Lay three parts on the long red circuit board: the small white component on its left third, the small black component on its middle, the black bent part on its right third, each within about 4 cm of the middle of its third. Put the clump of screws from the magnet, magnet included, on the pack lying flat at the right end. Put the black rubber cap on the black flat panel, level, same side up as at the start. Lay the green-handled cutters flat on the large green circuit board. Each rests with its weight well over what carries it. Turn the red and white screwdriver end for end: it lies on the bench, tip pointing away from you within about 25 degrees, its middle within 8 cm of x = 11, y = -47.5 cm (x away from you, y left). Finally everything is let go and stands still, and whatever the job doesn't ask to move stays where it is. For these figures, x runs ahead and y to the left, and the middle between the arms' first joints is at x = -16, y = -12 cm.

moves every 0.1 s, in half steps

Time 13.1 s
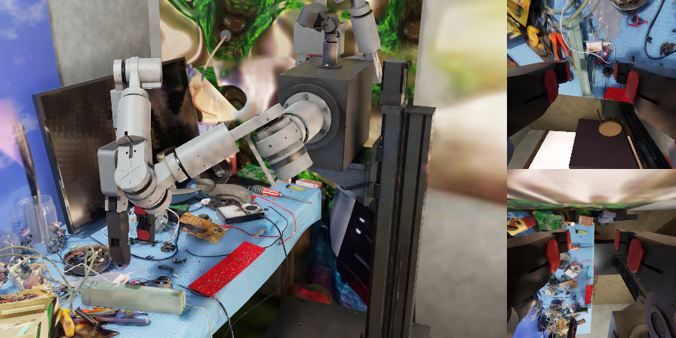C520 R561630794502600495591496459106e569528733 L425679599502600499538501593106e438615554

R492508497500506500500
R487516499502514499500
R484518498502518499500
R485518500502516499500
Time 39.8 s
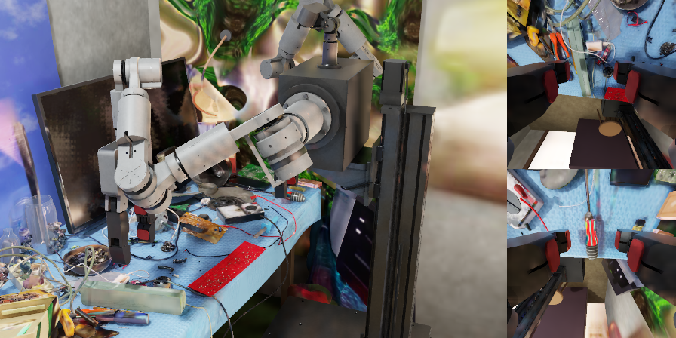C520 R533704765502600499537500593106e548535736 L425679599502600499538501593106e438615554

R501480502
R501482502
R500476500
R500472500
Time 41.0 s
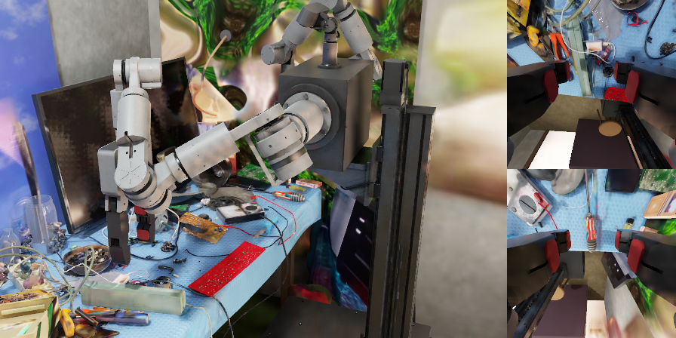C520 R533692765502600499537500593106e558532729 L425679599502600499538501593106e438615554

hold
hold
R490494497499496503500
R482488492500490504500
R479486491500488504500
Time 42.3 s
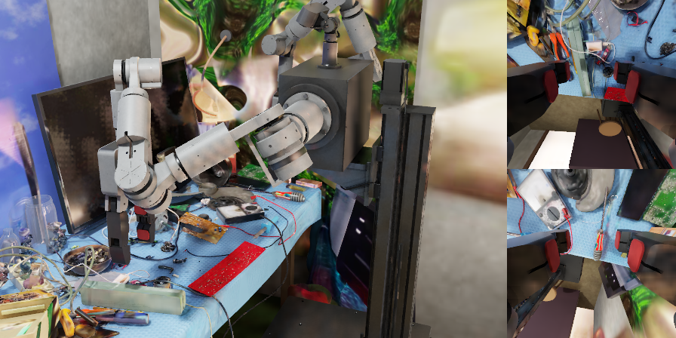C520 R523685760493600498520504598106e566529728 L425679599502600499538501593106e438615554

R477486492500490504500
R477486490500488506500
R484488493500492504500
R484490493500492504500
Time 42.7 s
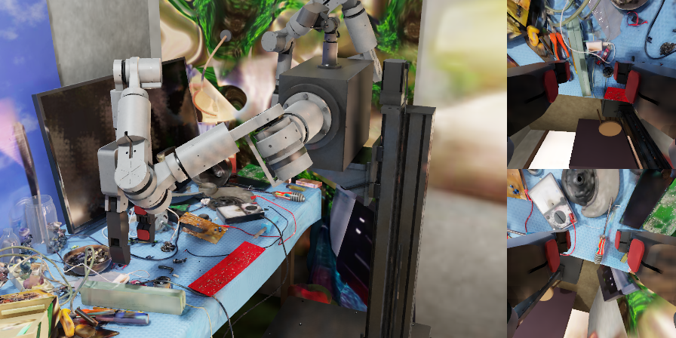C520 R519682759490599497513505599106e568528729 L425679599502600499538501593106e438615554

R479488491498490505500
R477486490498488505500
R478486489500490504500
R478488489500490506500
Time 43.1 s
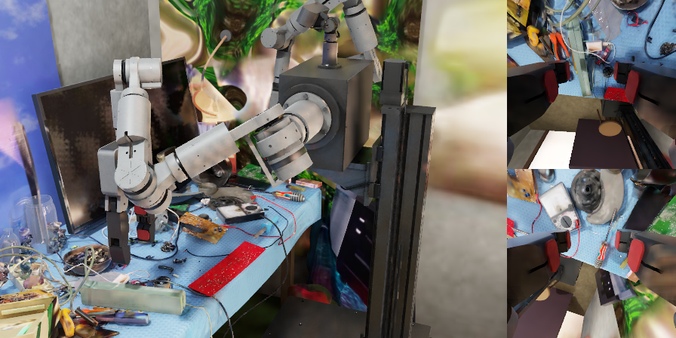C520 R514679757486599495504506600106e569526731 L425679599502600499538501593106e438615554

R478488489499488507500
R486492493499492503500
R484494492499492503500
R479494487500488504500
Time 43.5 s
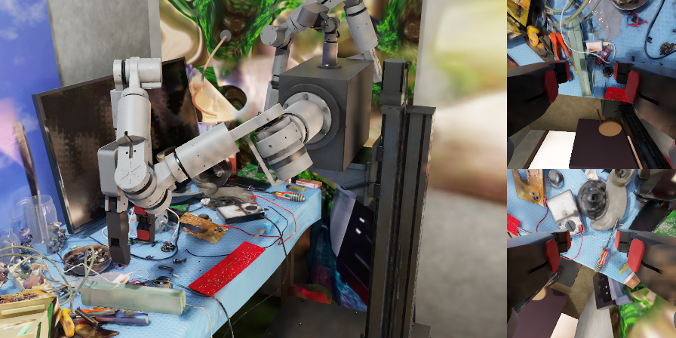C520 R510677755483598493497507600106e570526732 L425679599502600499538501593106e438615554

R477494486500486504500
R477496486500488504500
R475496486500488504500
R483496490499490503500
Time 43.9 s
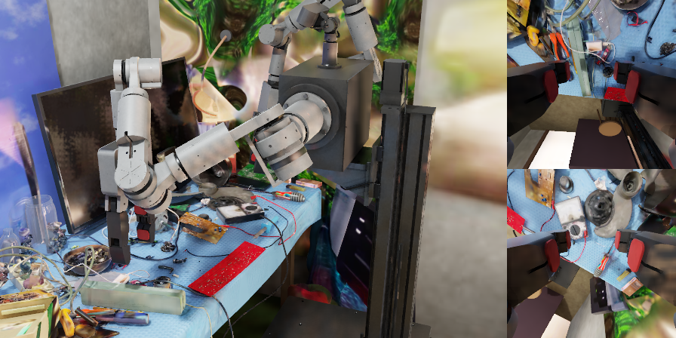C520 R505676752481598491488507599106e570525734 L425679599502600499538501593106e438615554

R483498490499490503500
R481502486499486503500
R478502483499484503500
R476502484499486503500
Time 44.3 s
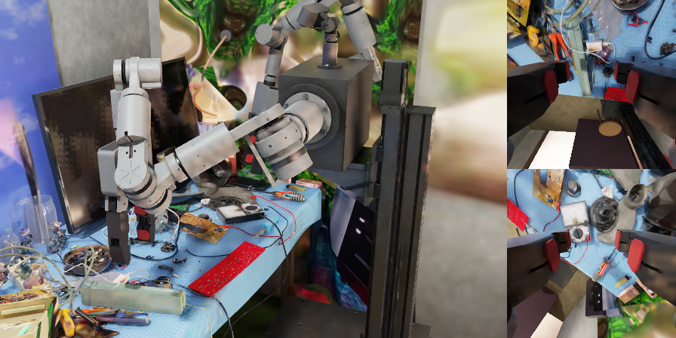C520 R501677749480597488478507597106e568525737 L425679599502600499538501593106e438615554

R476502484499486503500
R485502491499490503500
R487504490499490503500e488506496
R481504486499488503500e483508494
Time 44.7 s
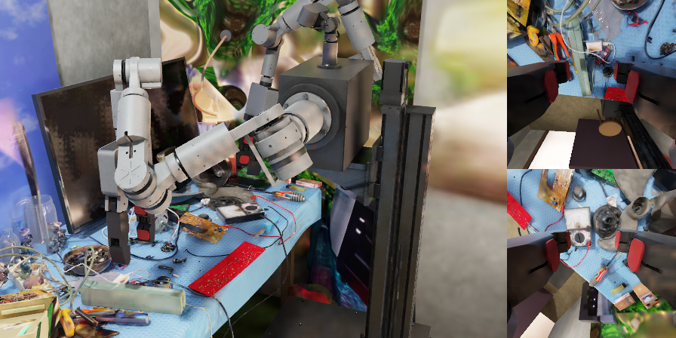C520 R497677747479597486469507595106e565525739 L425679599502600499538501593106e438615554

R478504483501488502500
R478506483501486502500
R478506483499486503500
R487504488498490501500
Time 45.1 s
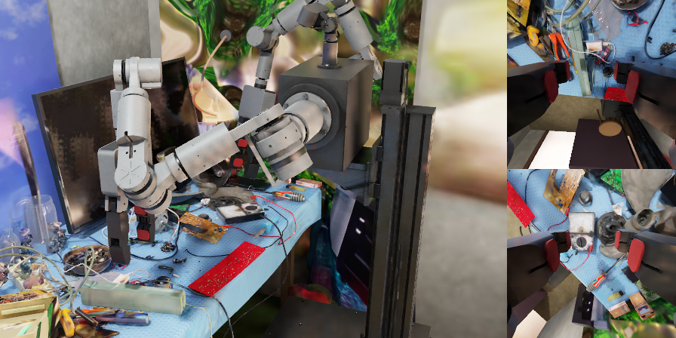C520 R493678743479596483460507592106e561527739 L425679599502600499538501593106e438615554

R485502491499490503500
R481504486499488503500
R480506482499486503500
R478506483501486502500
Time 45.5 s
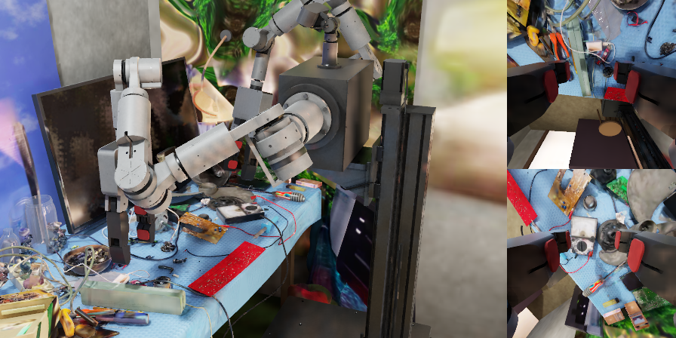C520 R488679740479596481452507588106e558527742 L425679599502600499538501593106e438615554

R478504483501486502500
R485504489499490503500
R485504491499490503500
R481504484499488503500e480510498
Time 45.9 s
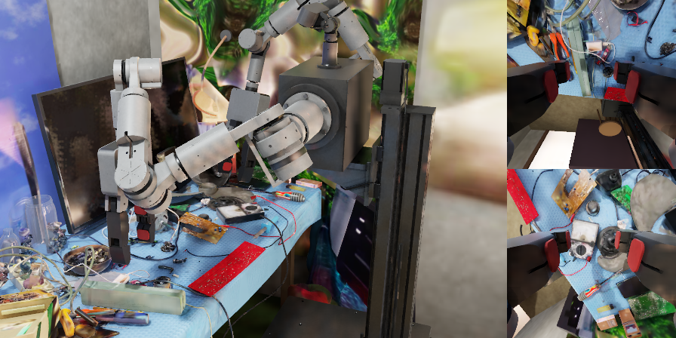C520 R484680737478595479444506583106e555529744 L425679599502600499538501593106e438615554

R478504483499486503500e477512496
R478506483499486503500
R478506483499486503500
R487504488500490500500
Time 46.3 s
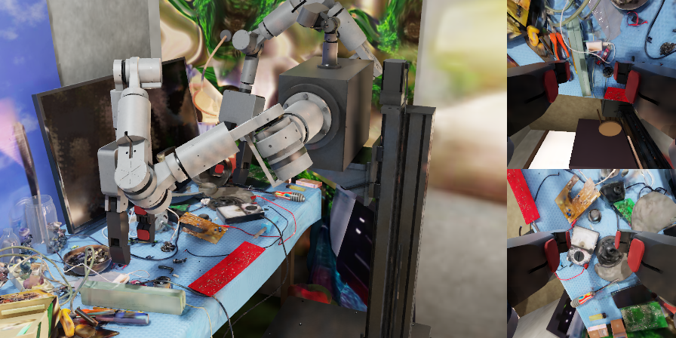C520 R479680734478595476437505577106e551531744 L425679599502600499538501593106e438615554

R487504488500490500500
R481504486499486503500
R478506483499486503500
R478506483499486503500e480514498
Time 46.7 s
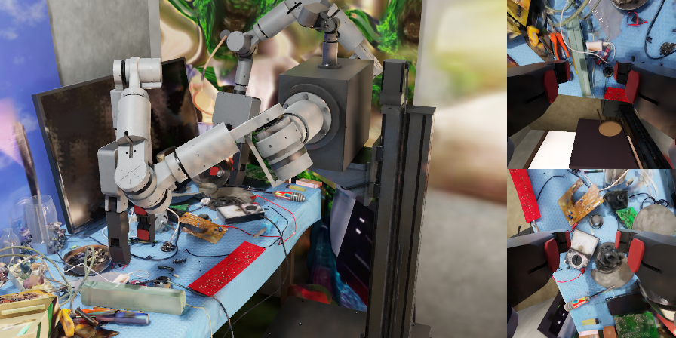C520 R475681731479594474430504571106e547533746 L425679599502600499538501593106e438615554

R478506483499484503500
R487504488501490502500
R489508489501492502500
R483510485499486503500
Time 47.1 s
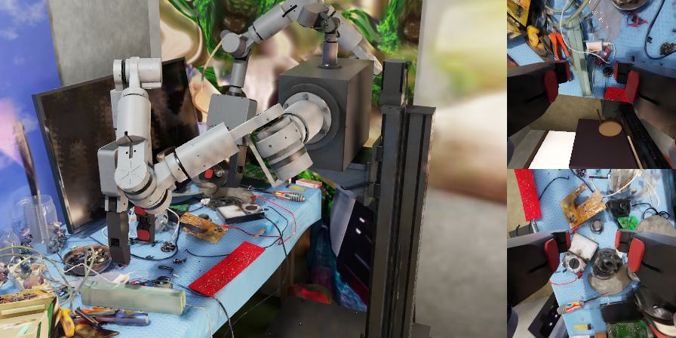C520 R472682728480594472424503564106e543535746 L425679599502600499538501593106e438615554

R481512484499484503500
R481512484499486503500
R481512486499486503500
R490508491500492500500
